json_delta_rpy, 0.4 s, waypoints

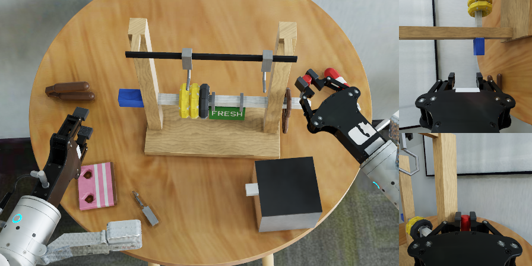R 593 -130 158, 76 64 14, 64 -77 0, 12. L 528 198 140, 95 -25 -17, -16 4 -99, 36. Camera 150 3 877, 45 3 -89, 2 -100 -2

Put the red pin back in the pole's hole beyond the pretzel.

{"right": {"position": {"x": 0.0, "y": -2.0, "z": -12.0}, "rotation": {"roll": 0.0, "pitch": -0.4, "yaw": 0.0}, "grip": 0.00}, "left": {"position": {"x": 0.0, "y": -1.1, "z": -0.2}, "rotation": {"roll": 0.1, "pitch": 0.0, "yaw": 0.0}, "grip": 0.54}}
